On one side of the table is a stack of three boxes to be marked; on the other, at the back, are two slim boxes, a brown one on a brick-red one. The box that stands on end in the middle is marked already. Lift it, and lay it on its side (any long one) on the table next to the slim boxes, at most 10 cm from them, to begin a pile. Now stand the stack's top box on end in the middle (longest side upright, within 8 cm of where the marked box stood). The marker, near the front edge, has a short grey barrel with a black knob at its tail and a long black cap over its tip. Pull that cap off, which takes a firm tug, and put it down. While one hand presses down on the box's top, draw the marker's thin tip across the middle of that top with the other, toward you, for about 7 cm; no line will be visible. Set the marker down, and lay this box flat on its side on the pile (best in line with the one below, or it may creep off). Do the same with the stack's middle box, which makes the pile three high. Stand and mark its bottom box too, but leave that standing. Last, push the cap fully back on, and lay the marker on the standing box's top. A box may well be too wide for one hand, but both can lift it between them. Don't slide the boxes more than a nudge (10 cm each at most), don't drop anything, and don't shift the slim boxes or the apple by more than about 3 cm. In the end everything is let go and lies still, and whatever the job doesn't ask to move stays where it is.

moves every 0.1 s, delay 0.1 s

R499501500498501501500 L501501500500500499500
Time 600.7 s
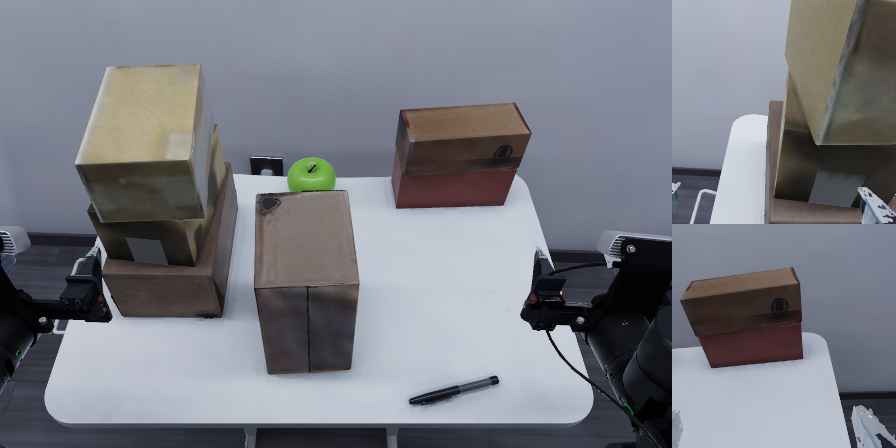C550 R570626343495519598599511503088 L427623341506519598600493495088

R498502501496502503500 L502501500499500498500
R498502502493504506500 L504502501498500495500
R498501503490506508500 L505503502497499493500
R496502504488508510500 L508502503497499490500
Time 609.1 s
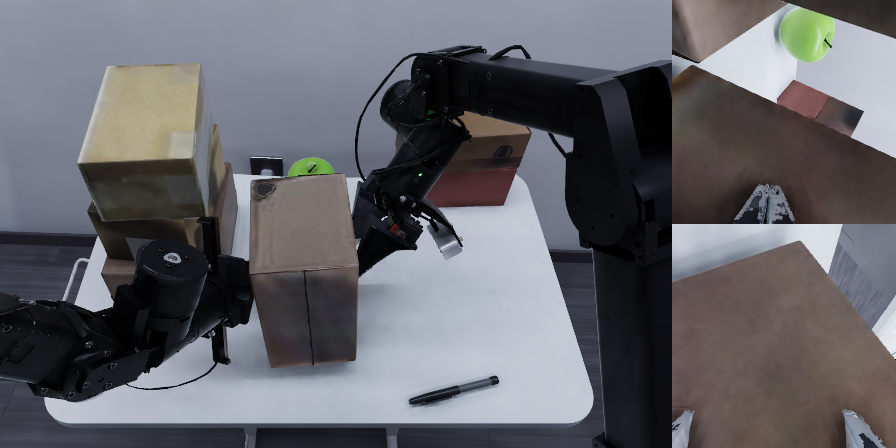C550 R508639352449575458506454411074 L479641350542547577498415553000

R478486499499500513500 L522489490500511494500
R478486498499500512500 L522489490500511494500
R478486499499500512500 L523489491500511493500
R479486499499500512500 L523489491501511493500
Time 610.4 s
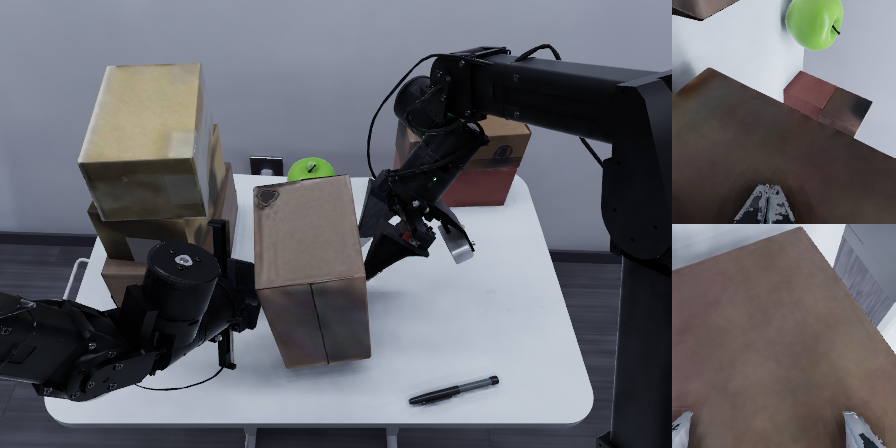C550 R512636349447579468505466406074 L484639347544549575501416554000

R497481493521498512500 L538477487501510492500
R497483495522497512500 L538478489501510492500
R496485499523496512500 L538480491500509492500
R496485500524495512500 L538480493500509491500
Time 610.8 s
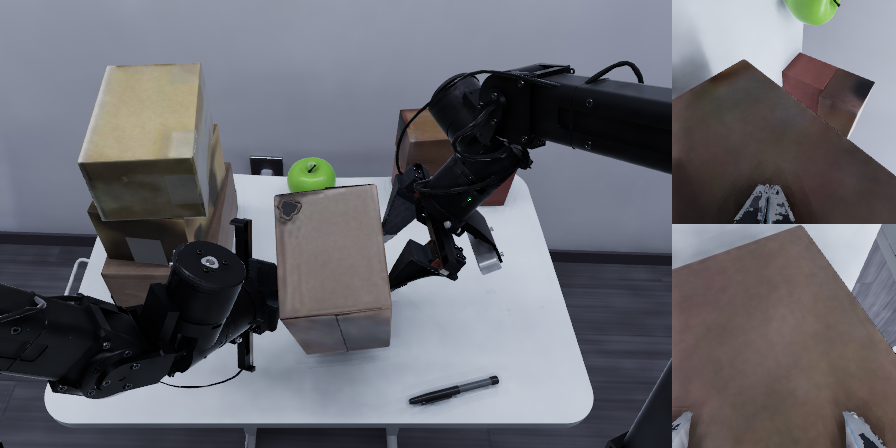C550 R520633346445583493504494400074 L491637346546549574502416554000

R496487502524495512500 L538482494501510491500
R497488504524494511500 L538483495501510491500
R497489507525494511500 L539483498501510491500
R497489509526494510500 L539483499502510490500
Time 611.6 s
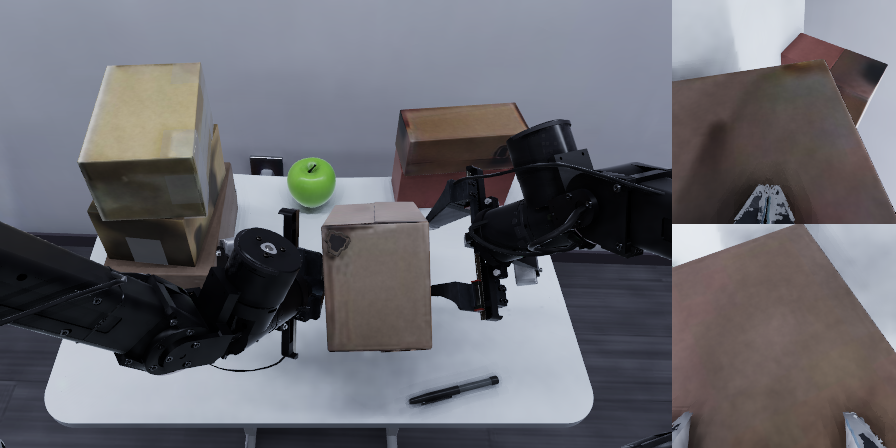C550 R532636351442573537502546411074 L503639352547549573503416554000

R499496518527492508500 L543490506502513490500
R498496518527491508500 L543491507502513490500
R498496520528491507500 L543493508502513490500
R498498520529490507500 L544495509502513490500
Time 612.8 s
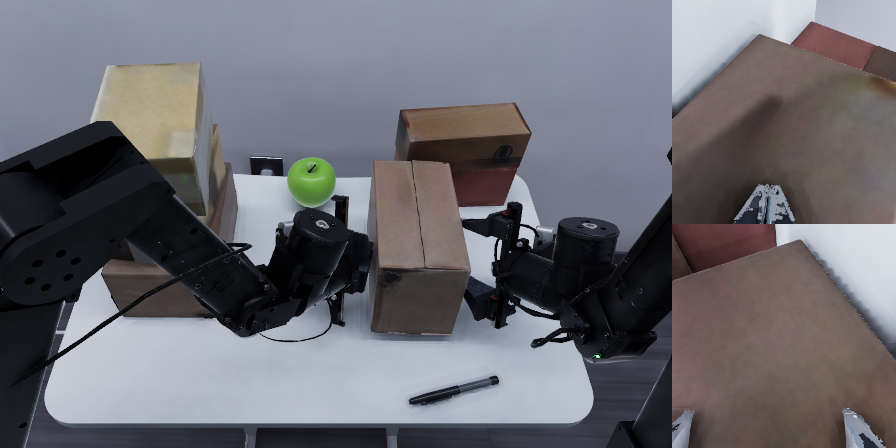C550 R545653368443540572499587451074 L516653369552546572502415553000

R480494495507488504500 L526495485501513493500
R480494494506488504500 L526495484500513493500
R480494493505488504500 L526494484500513493500
R480495492505488504500 L526496483499513494500
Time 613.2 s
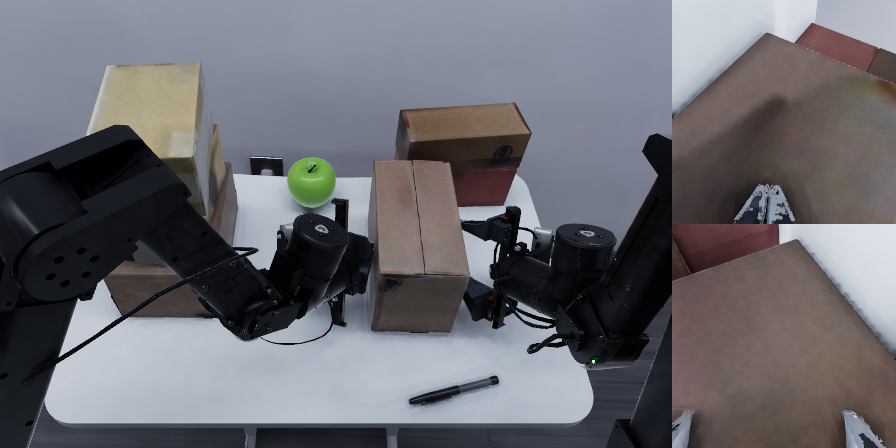C550 R545655369443538573499589453074 L516655370553545572501415552000

R479496492504488504500 L525497482499513494500
R479497491503488504500 L525499482499513495500
R480497490502488504500 L525498481498513495500
R479497490502488504500 L524498481498513496500
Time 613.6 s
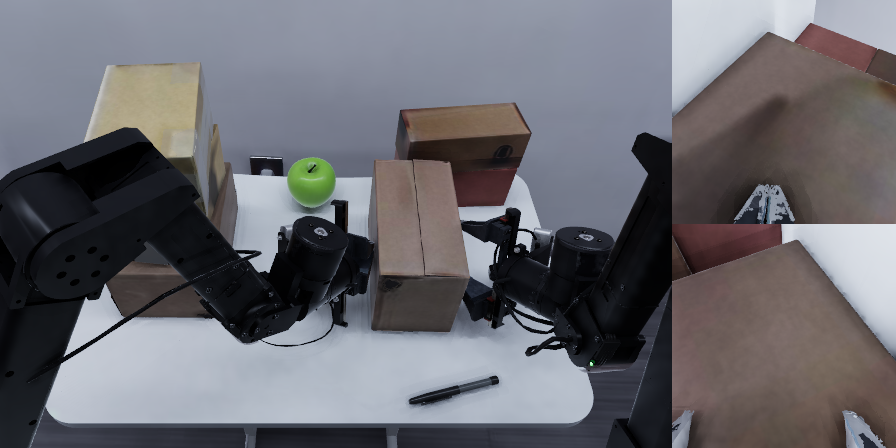C550 R545655369443536574499589455074 L517656370553543573500414551000

R479497489501488504500 L524498480498513496500
R479496489501488504500 L524497480498513496500
R479496489501488504500 L524498480498513496500
R479497489501488504500 L524498480497513496500
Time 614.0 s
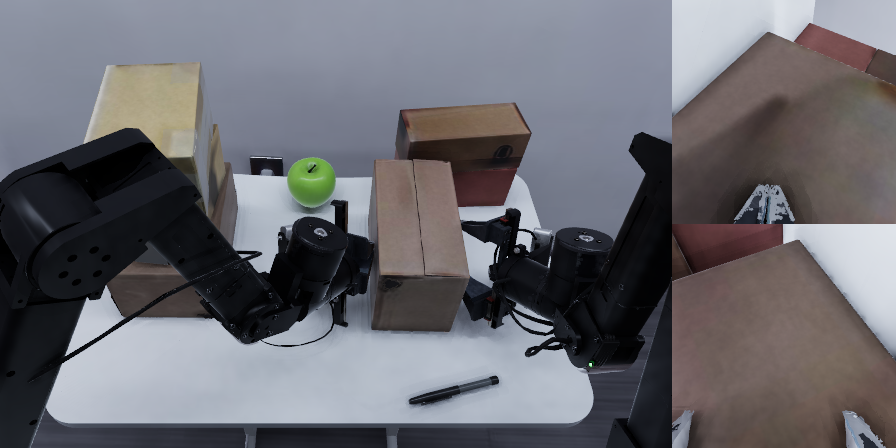C550 R545655369443536574499590456074 L517656371553543573499414551000

R479496489501488504500 L524497480497513496500
R479496489501488504500 L524498480497513496500
R486498493500492502500 L517500484498510498500
R492499496500495500500 L511502489498507500500
R500501500500500499500 L503504494499503502500
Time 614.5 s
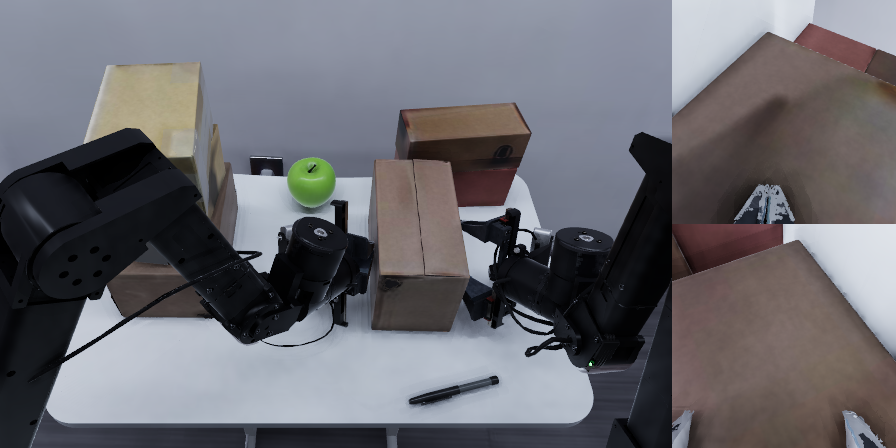C550 R545655369443536574499589455074 L517656371553543573499414551000

R507502504501504497500 L495506498499499503500
R509502503501503498500 L489506497499499503500
R511501503502502498500 L483505496
R514494503502501498500 L477497489500497501500
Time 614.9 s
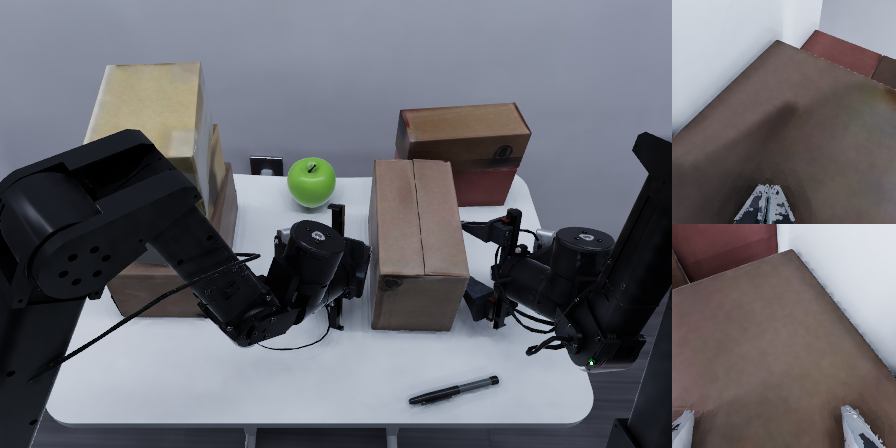C550 R547656370445538575499589454074 L514658369552546572502415553000

R514488503503500498500 L475487482501496498500
R513487504503500498500 L477486480501495497500
R510477505503500498485 L474478474501494497514
R509465506502500498485 L467470468502494497507
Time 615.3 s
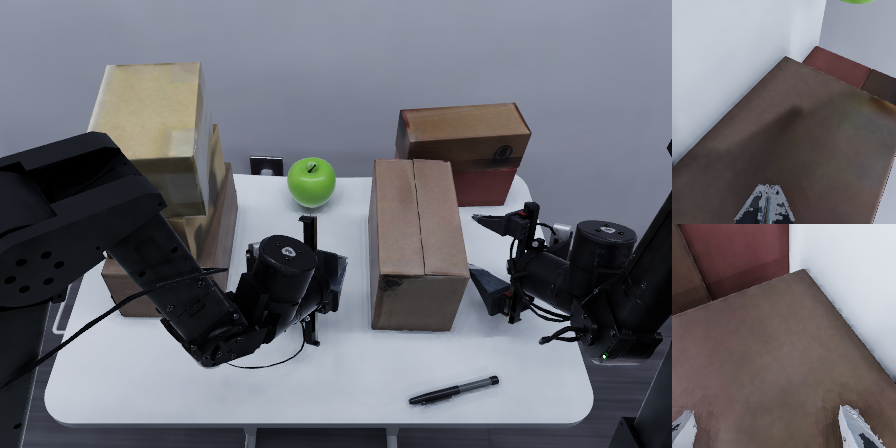C550 R552649371446537576499589455064 L502651359548544576496415552006

R503457507502499498480 L463463468504495497506
R497460506500499498487 L462463470504496498500
R487464505498499498482 L461462475505497499508
R481466506498499498487 L460462478506499501506
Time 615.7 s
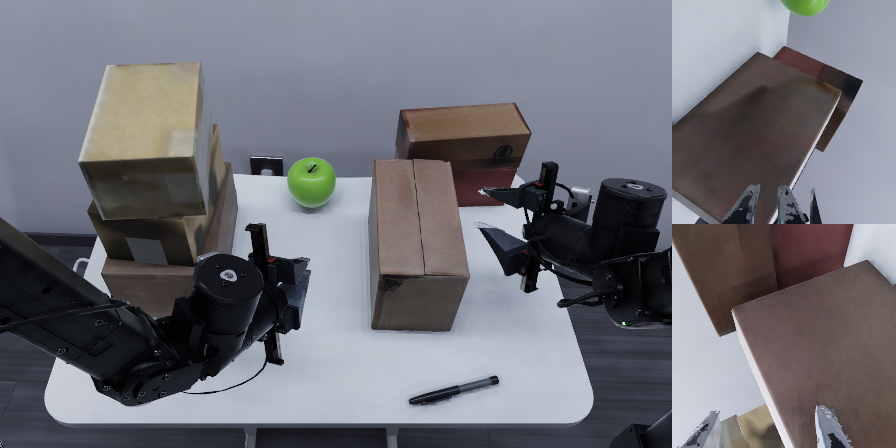C550 R551634373445537575501590456043 L491637348548537580490412546012

R480475507498500499482 L463469486506500503509
R481483507499501499488 L468476493505501504506
R480486507499501499494 L471481495504502504500
R487487507 L481490495503503504500
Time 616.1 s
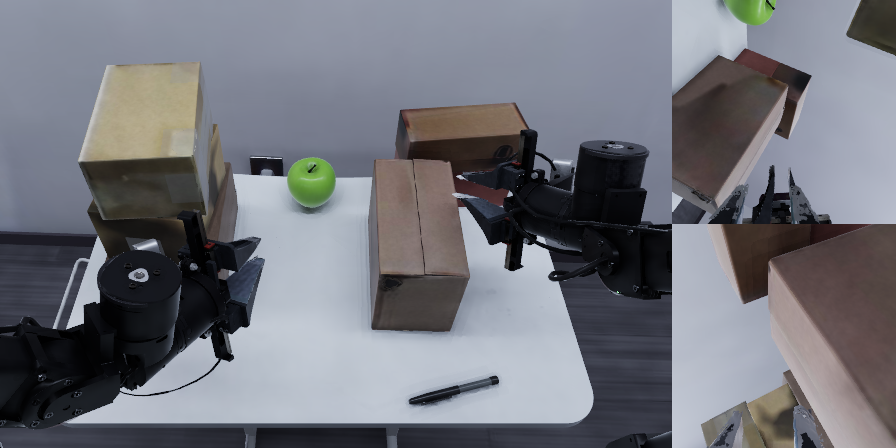C550 R542627373444541572503588452026 L478623344548529583489408538020

R487488508502501499490 L482490497503503504506
R482488508501501499490 L477485499504503504506
R476486508502501500495 L473478501505502503500
R485490507 L483489499503503504500
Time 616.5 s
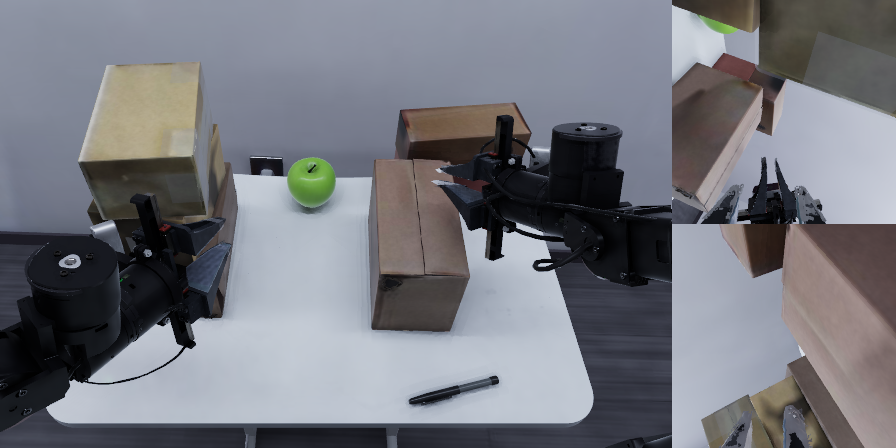C550 R533623374443542570504587451017 L469614344549523584491406532025

R485492507501502499492 L484488499503503503506
R480491508501501499492 L478483500505503502506
R475489508 L473476502506502502500
R484492507 L484485500504503502500
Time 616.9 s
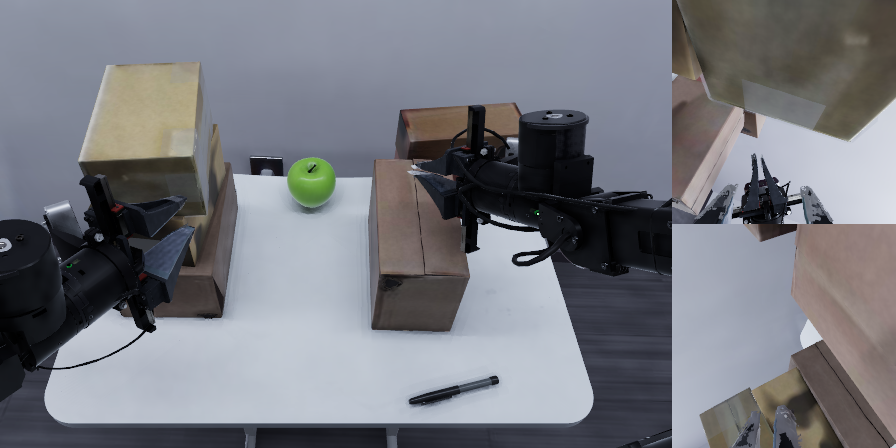C550 R525621374442543569505586450009 L460607345549518585491404525031

R484492507502502500500 L485485499504503502506
R480492507 L479482499505502502506
R474490506 L474474500507502501500
R483491506 L485483499504503501500
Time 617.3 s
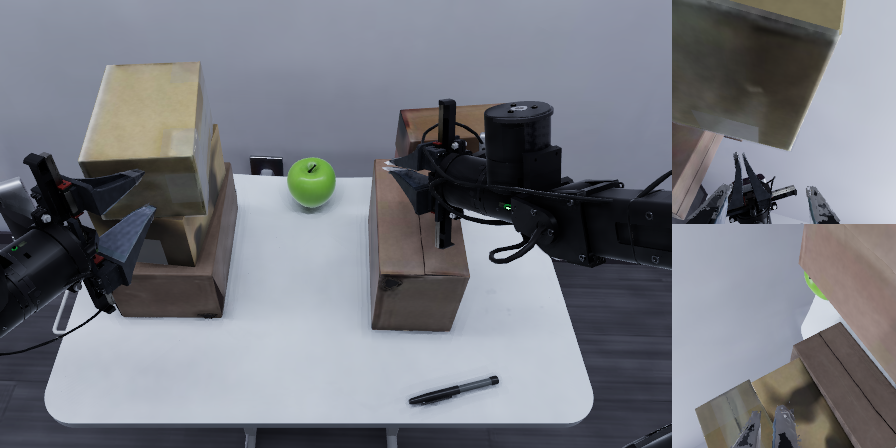C550 R516620374442544568506586450009 L451599346550512586491402518036

R484492507502502501491 L485485500504503501507
R479491507502502501491 L479481502505503500507
R473490506 L474475504507502500500
R482491506 L485481501506504500500
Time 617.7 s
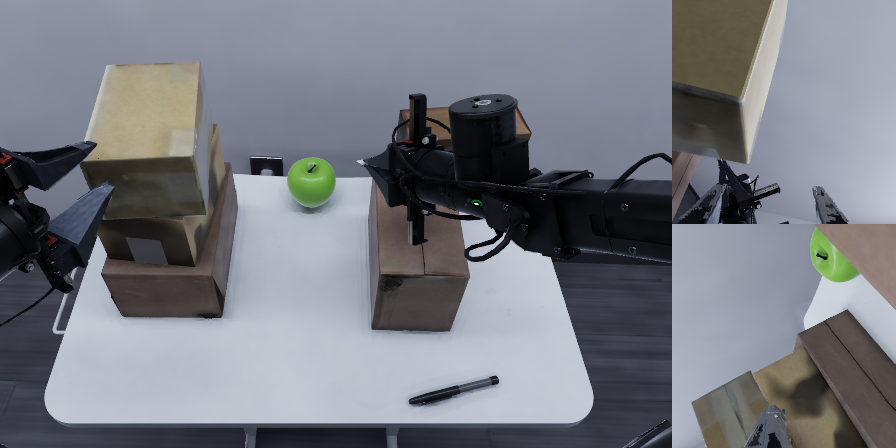C550 R508618374441544568506586449000 L442592347550506586490401513043

R483492506 L484485505506505501500
R479492506502502500500 L477487511506505501500
R473490505 L470485514507505501500
R483492506 L482487508506505501500
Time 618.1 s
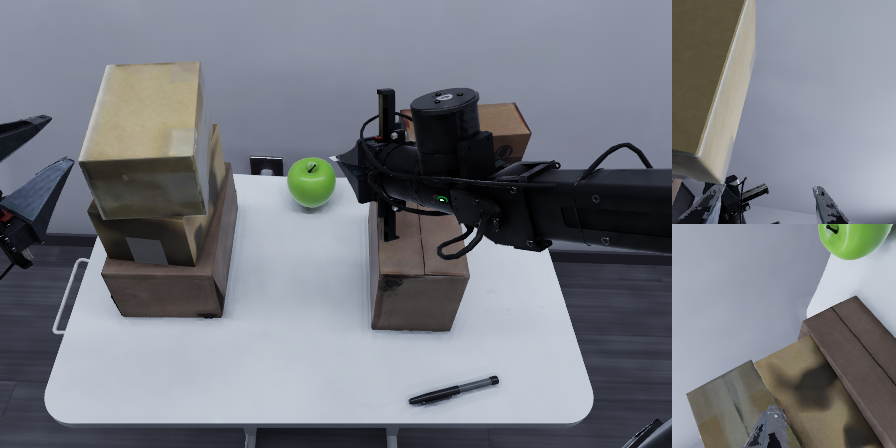C550 R501617374442545568506586449000 L432589351553502585490401509043

R483493506502502501500 L485496510505506502500
R478492507 L480505515504508502500
R472490506 L474510520504508503500
R482492506502502501500 L485503511505506503500
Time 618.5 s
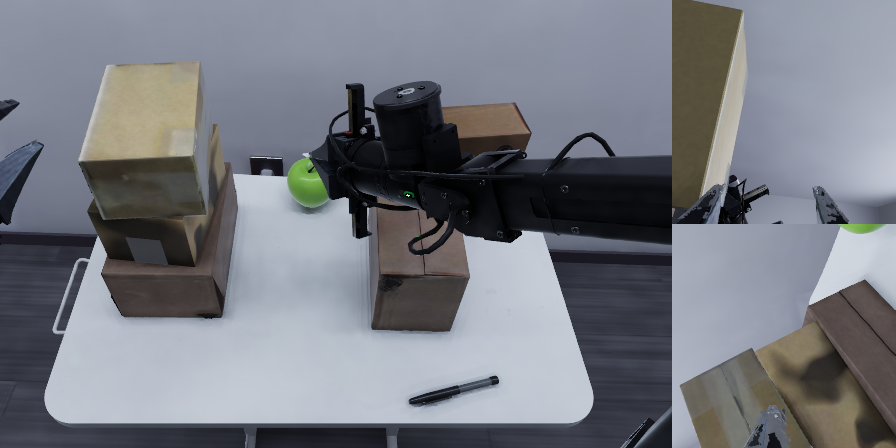C550 R492616374441545567506585448000 L424591357559500581491401506043

R483493507 L492509511505506504500
R479493507501502500500 L494519516504507504500
R474492506 L492527520503508503500
R483493506 L495516513504506504500
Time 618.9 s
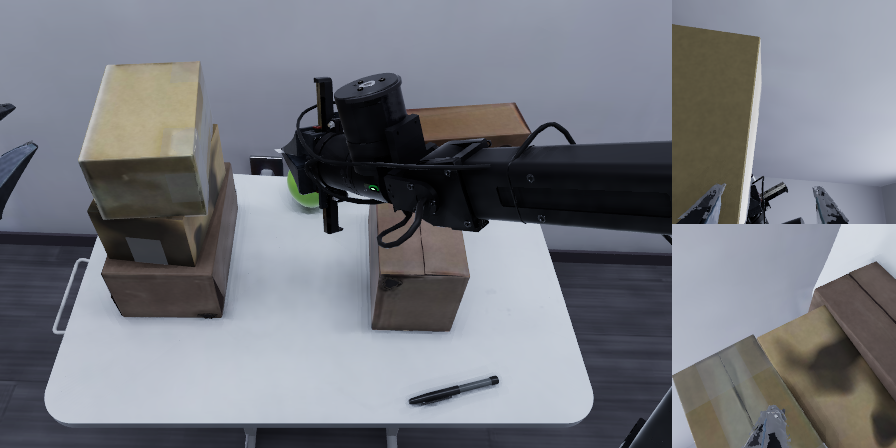C550 R484615374441546566507585447000 L420599363565499576494400504043

R488494506502502501500 L499513511504504504500
R489494506502502501500 L501514511503504503500
R488493505503502501500 L501517511501503502500
R490494505503502501500 L501513509502502502500
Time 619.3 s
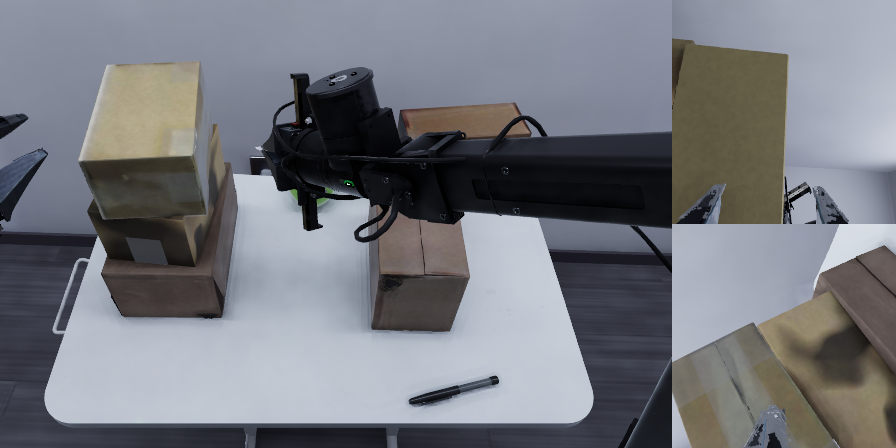C550 R480614374441546566507585447000 L419605367569500573496400503043

R492494506503502501500 L501510507502502502500
R493494506502502501500 L501508506502502502500
R494494506 L501506505
R495494505503502501500 L501506504
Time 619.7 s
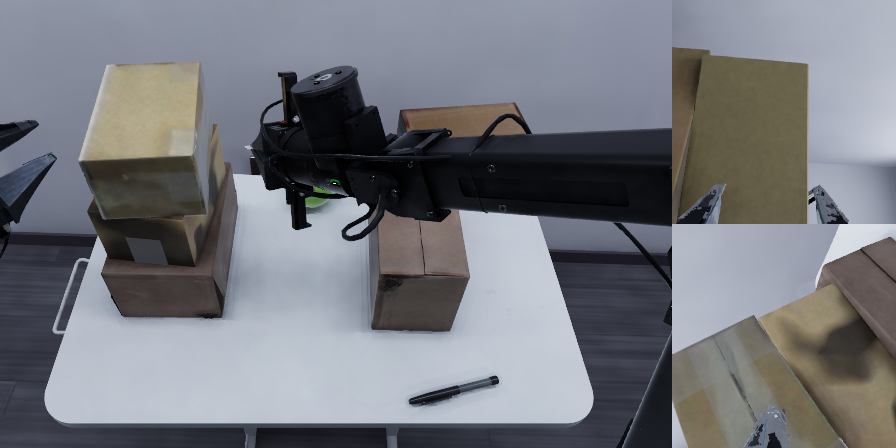C550 R477614375441546566507584447000 L419608369570500571497400502043

R496495505503502501500 L500506504
R495494505503501501500 L500506504500501502500
R495493506503501501500 L500506504
R497493505503502501500 L500505502
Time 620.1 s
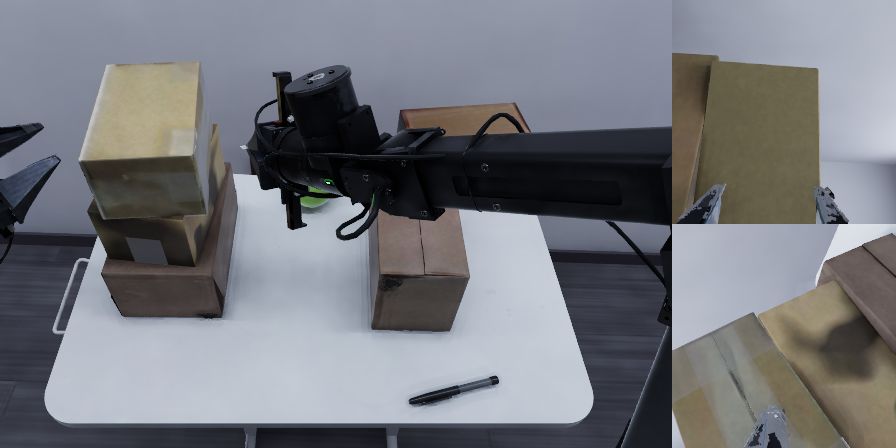C550 R476614375441546566507585447000 L419610371571501571499400502043

R498495504502502501500 L500503500
R499495505502502501500
R499495505503501501500
R499495505503501501500
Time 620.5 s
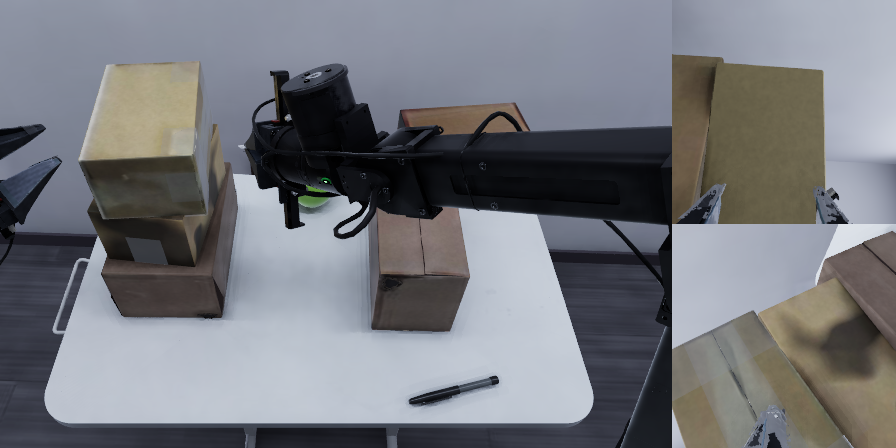C550 R476614375441547566507584447000 L419611371571501571499400502043

R499495505503501501500
R499495505503501501500
R499495505503501501500
R499495505503501501500
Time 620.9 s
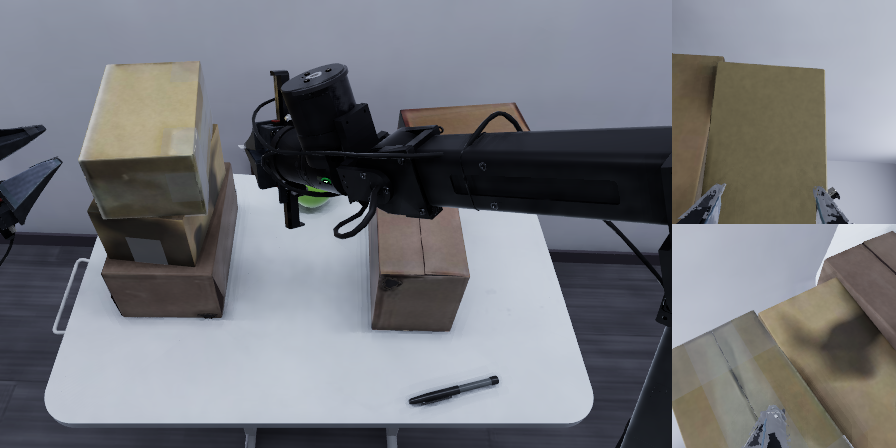C550 R475614375441546566507584447000 L419611371571501571499400502043

R499495505503501501500
R500496504
R500497502
R500498502
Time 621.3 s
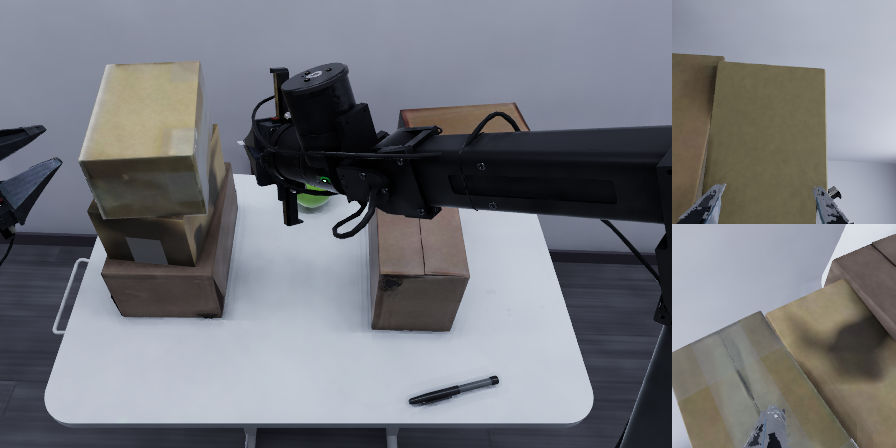C550 R475613375441545567506585448000 L419611371571501571499400502043

R500498501
R500498501
R500498501
R500498501
R500498501
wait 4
R493499500 L507500501
R487500500 L513499501
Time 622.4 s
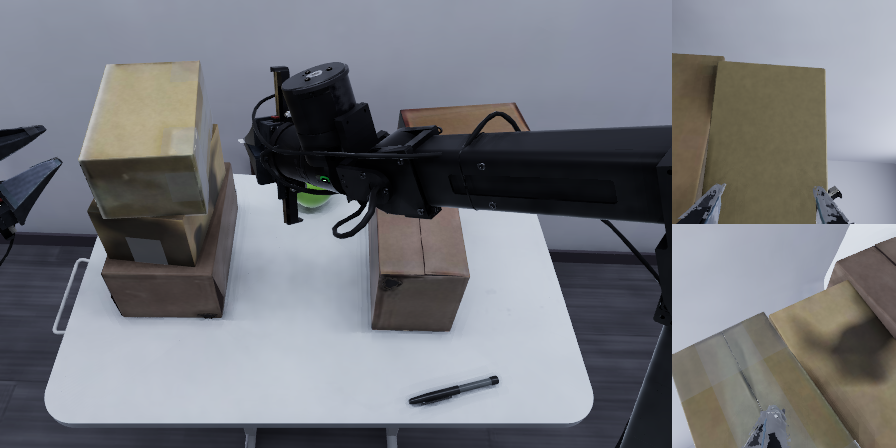C550 R474612376441544568505586450000 L421611371571501570499400502043

R478502498 L522499502
R472503497 L528499502
R474503497 L526500502
R479504497 L521500501
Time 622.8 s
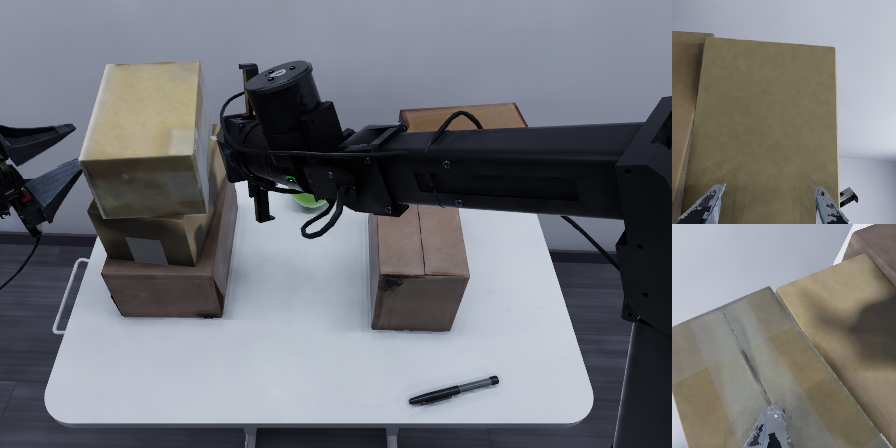C550 R464611375440543568506587450000 L430611372572501569499400503043

R486504495497498501500 L513499498500501500500
R488503491497495502500 L509499495501503500500
R485501486496491503500 L511500491500507500500
R481501482496489504500 L514499489501509500500
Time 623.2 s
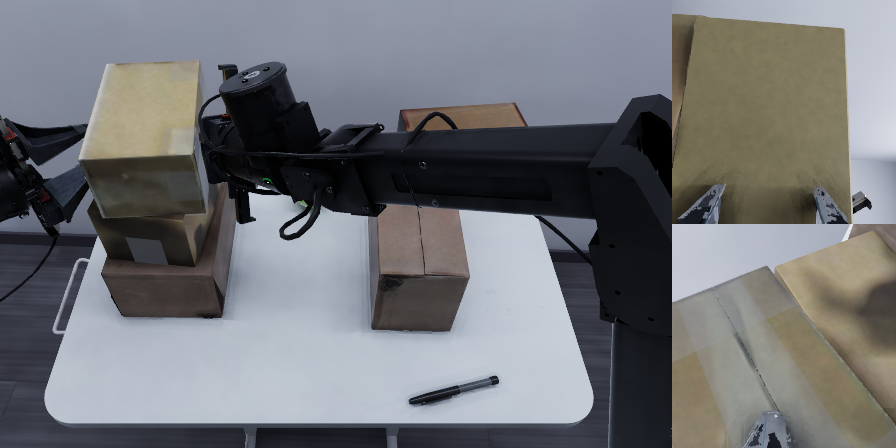C550 R462611375441543568505586450000 L432611372572501570500400502043

R480501480496488504500 L515500487500511500500
R478500478496487505500 L517499486500512500500
R478496479496487505500 L517496486500512500500
R478492479496487505500 L516493486501511500500
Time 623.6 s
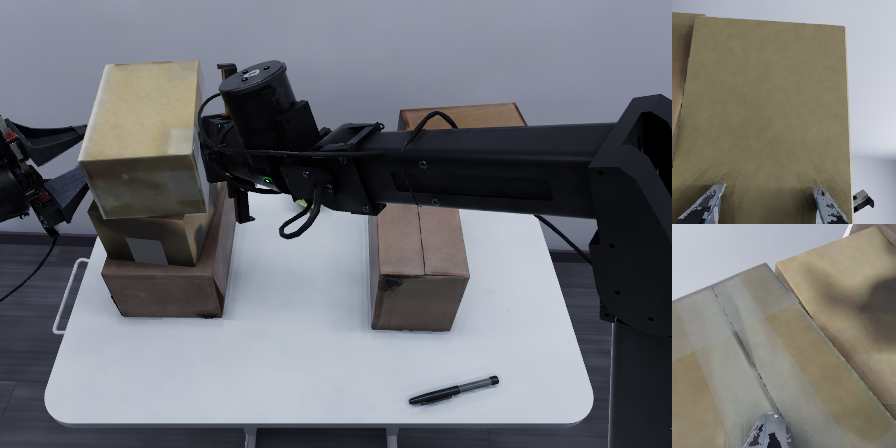C550 R462611375440543568505586450000 L433611372572502569500400503043

R478485479497487505500 L516485486501511499500
R478479478497487505500 L516477487501511500500
R478479478497487505500 L516478487501511500500
R478485477496487504500 L516484487501511500500
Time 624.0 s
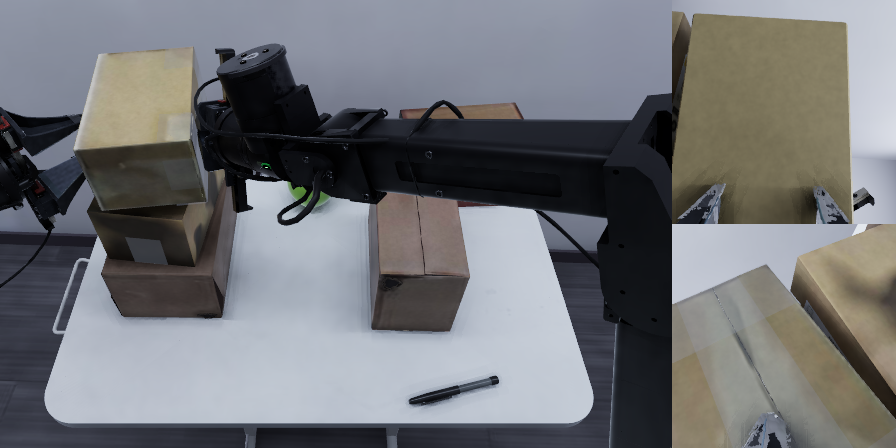C550 R461605376440542568504587450000 L433605372572501569500400502043

R479494477496487504500 L516492487500511499500
R478496477496487505500 L516495487501511499500
R478497477496487505500 L516496487501511500500
R478497477496487505500 L516496488501511500500
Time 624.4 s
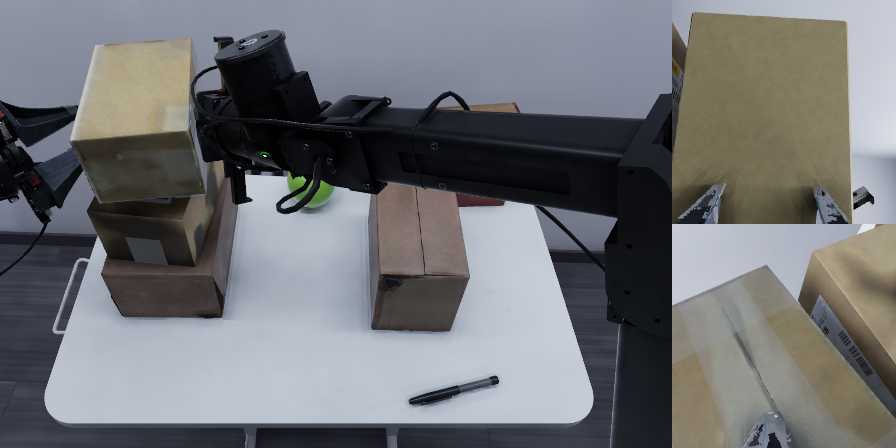C550 R462604375440542568505586450000 L433604371572502569500400502043

R478497477496487504500 L516496488501511500500
R478497477497487504500 L516496488501511500500
R478497477497487505500 L516496488501511500500
R478497477497487505500 L516496487501510500500
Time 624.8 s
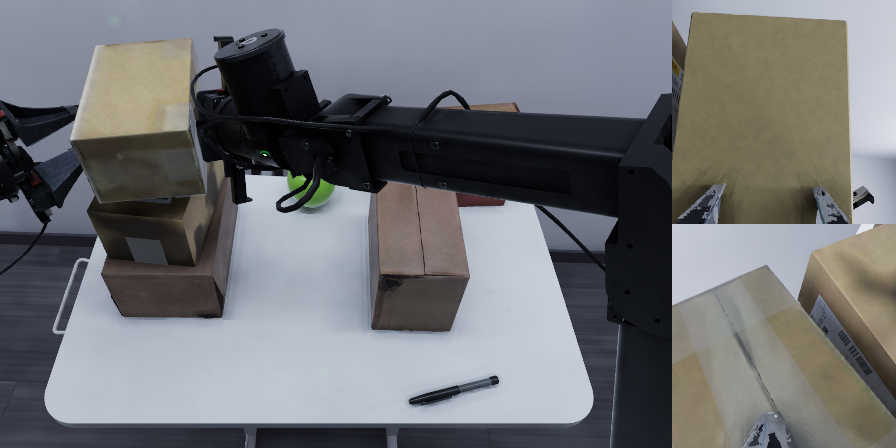C550 R462604375440543568505586450000 L433604371573502569500400503043

R478497477497487505500 L515496487502510500500
R478498477497487505500 L515496488502510500500
R477498478497487505500 L515497488502510500500
R477498478497487505500 L515497488501510500500
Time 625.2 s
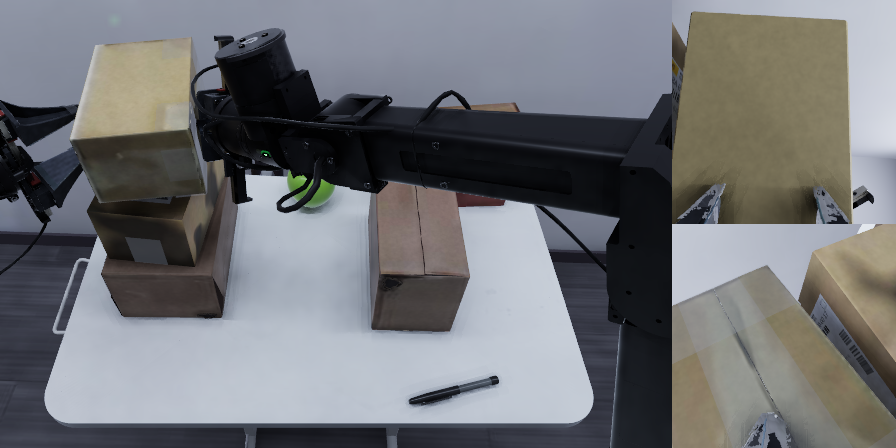C550 R462604375440543568504586450000 L433604371573502569500400503043

R478498477497487504500 L515497488501510500500
R482496476497487504500 L520494486500510500500
R487493474496487504500 L524491484499510500500
R496489470496487504500 L533487481498509499500
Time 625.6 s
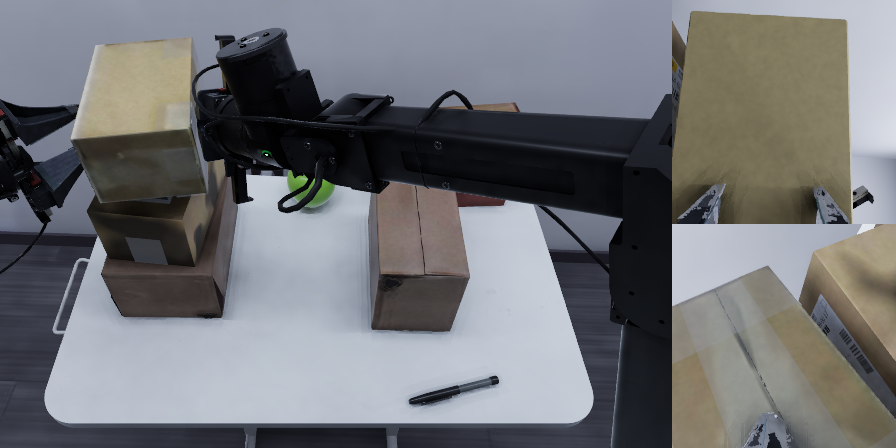C550 R463602375440543568504586450000 L434603371573502568500400504043

R502487467496487504500 L539485478496509499500
R506487465496487504500 L543484476493508499500
R507488463495487504500 L544485474491507499500
R506488462495486504500 L542486475490506499500
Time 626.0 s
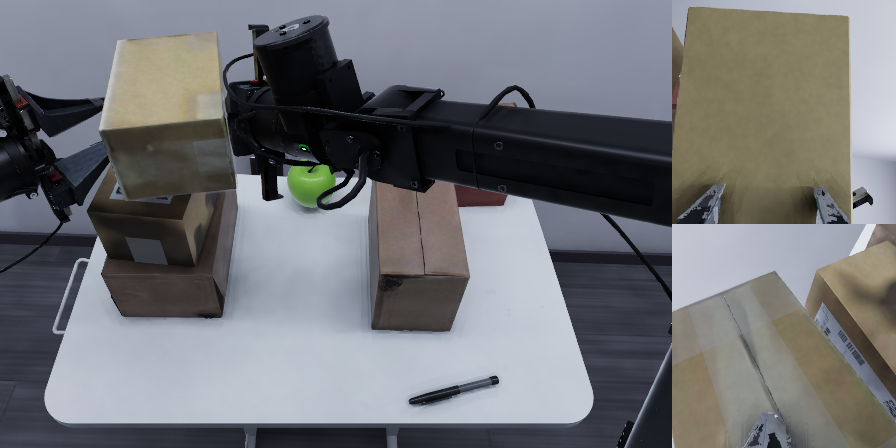C550 R476597370443544569504586449000 L447597365573508568499401512043

R506491460495486505500 L542489473489506499500
R506494458495486505500 L542492471486505499500
R505495458494486505500 L540495471485505498500
R503500457494487505500 L539501470483504498500
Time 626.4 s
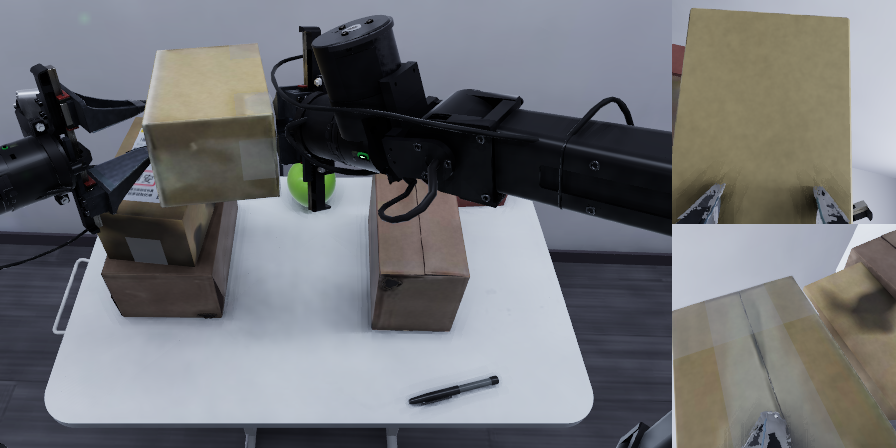C550 R487595364444545569504585448000 L458594359572518568500403525043

R503506456494487506500 L538506469481504498500
R494505463495487506500 L530506474485505498500
R491508464495488506500 L527510475485505498500
R493514462495488506500 L529515472482504499500
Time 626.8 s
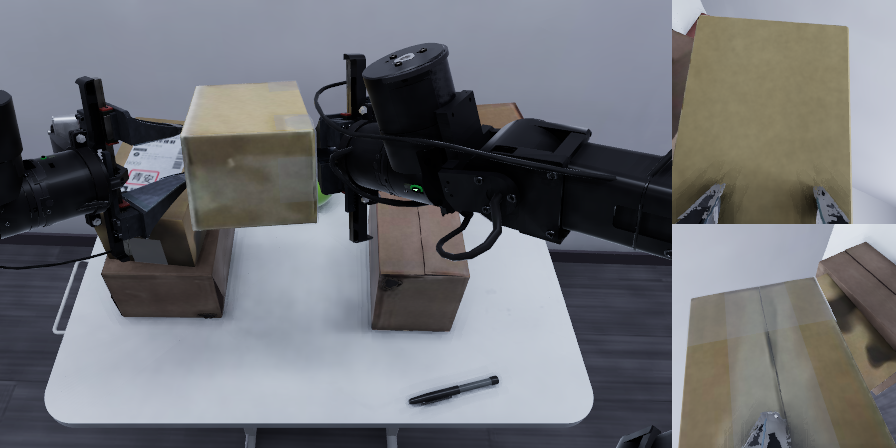C550 R496600355445549568505583444000 L467600351568534565499412547043

R489508468496488507500 L525510477487505498500
R487509471497489508500 L523511478487505497500
R489514470497490508500 L525516477484505497500
R486510474497489507500 L522511480487506497500
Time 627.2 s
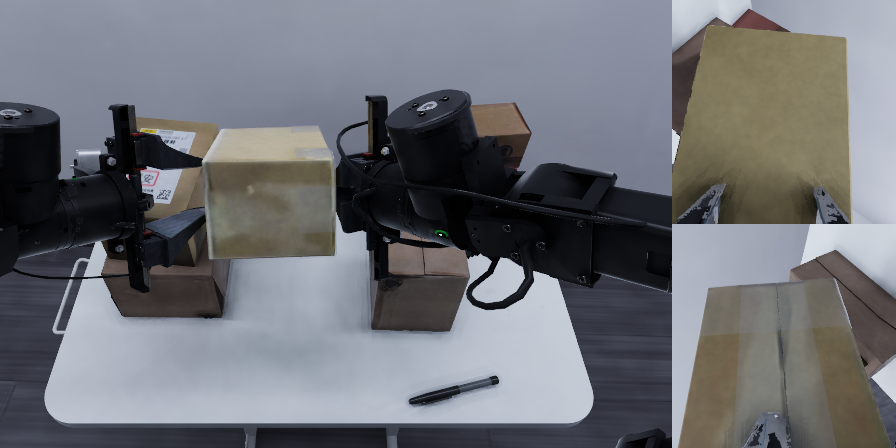C550 R501607349447551567505582442000 L472606347565546560500420561043

R485511475497490508500 L522513481486505497500
R488515474497491509500 L524517480484505497500
R485510477497490508500 L522512482487506496500
R485511480497490508500 L522512484487505496500
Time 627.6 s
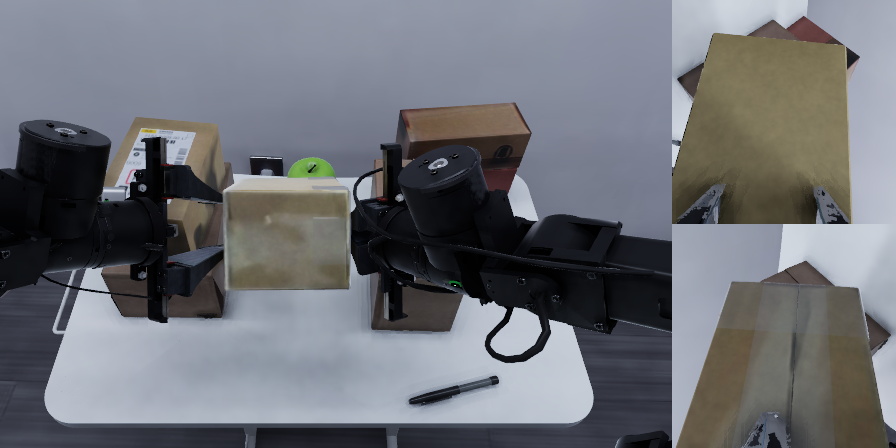C550 R505617344448554566506580440000 L475616342562559552500434575043

R488516479498491509500 L525517484484504496500
R486510481498491509500 L522511485487505495500
R485509483498491509500 L522510487487505495500
R488513484498492509500 L525514488484504496500
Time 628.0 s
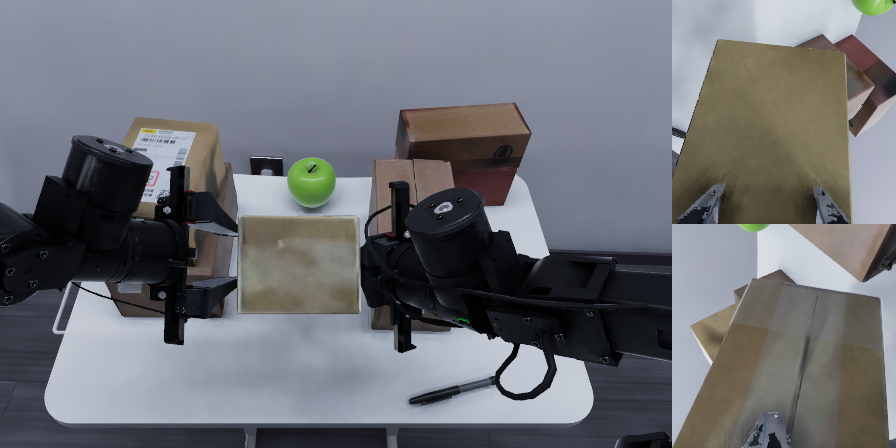C550 R508626341448554566505579439000 L478626340558570542499449586043

R490521482497492508500 L528520486480505497500
R490520483497493508500 L528518487479504496500
R489518486497493508500 L527515488479505495500
R489517487496493508500 L528512490478505495500
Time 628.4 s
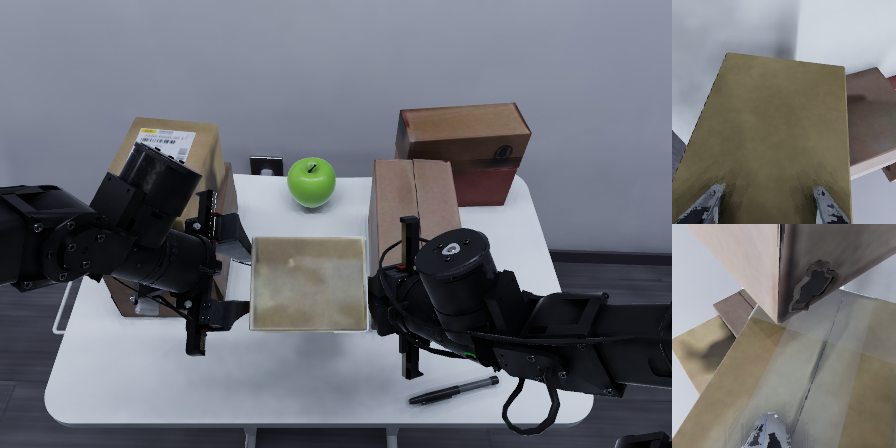C550 R511636339449556565504577437000 L481637338553581526500470595043

R488513489497493508500 L527508492478505495500
R487511490497493508500 L526506492478504494500
R484506490497493508500 L523502493481504493500
R482502491497493508500 L522498494483504492500
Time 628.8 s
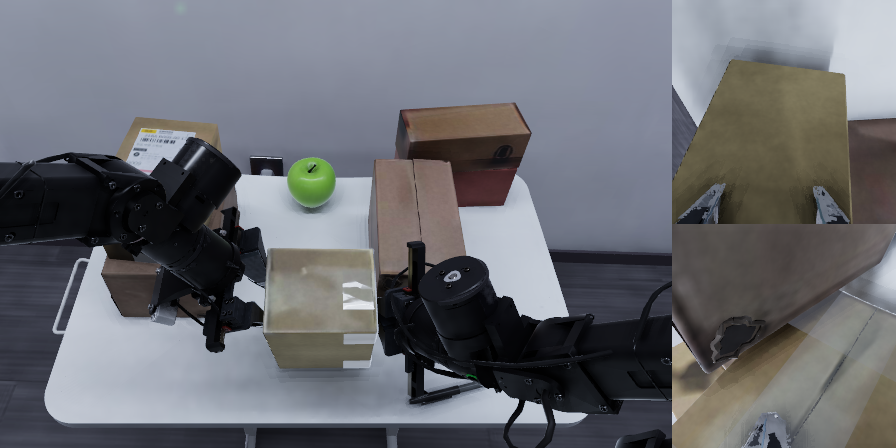C550 R514644338452558565503576435000 L484645337547588502500498600043

R481502491497492508500 L521497495489504491500
R481503491498492508500 L520497495495504490500
R480502491498491509500 L520495495498503489500
R480500490498491508500 L520496495498503489500
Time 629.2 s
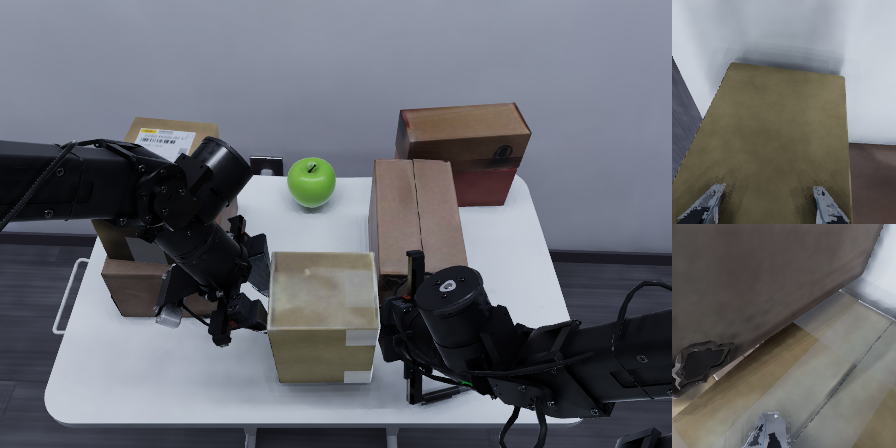C550 R514648338453558566502576435000 L484648337547588498500503600043

R479498489498490508500 L520496495498504489500
R479500488497490508500 L519496494498504489500
R479502487497489508500 L518497494498504490500
R480503486496489507500 L518497493498504490500
